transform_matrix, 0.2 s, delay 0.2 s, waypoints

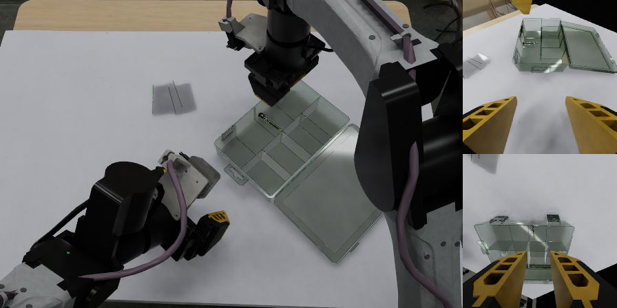R 405 -64 94, -1 0 -100, 73 -68 0, 31. L 232 56 64, 56 -55 -62, -69 -72 2, 69. Camera -1 0 706, 43 2 -90, 1 -100 -1
right matrix: 0.681 0.732 -0.007 0.405 0.732 -0.681 0.000 -0.064 -0.005 -0.005 -1.000 0.094; gripper: 0.031
left matrix: 0.464 -0.690 0.555 0.232 -0.417 -0.723 -0.551 0.056 0.781 0.024 -0.623 0.064; gripper: 0.069

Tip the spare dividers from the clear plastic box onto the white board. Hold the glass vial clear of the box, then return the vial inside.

right matrix: 0.677 0.736 -0.021 0.433 0.736 -0.677 -0.003 -0.092 -0.017 -0.013 -1.000 0.108; gripper: 0.037
left matrix: 0.435 -0.709 0.554 0.225 -0.433 -0.705 -0.562 0.063 0.789 0.005 -0.614 0.089; gripper: 0.070
